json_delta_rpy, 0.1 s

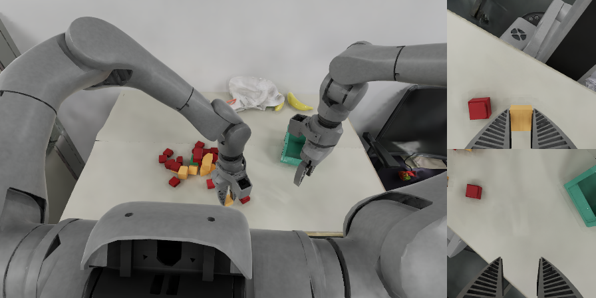R 412 -295 161, 0 0 -100, 70 -71 0, 51. L 381 -57 53, 1 -1 -100, -51 86 -1, 30. Camera -86 -37 821, 67 0 -74, 4 -100 3

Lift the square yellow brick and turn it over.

{"right": {"grip": 0.43}, "left": {"position": {"x": 0.3, "y": 0.4, "z": 6.2}, "grip": 0.00}}
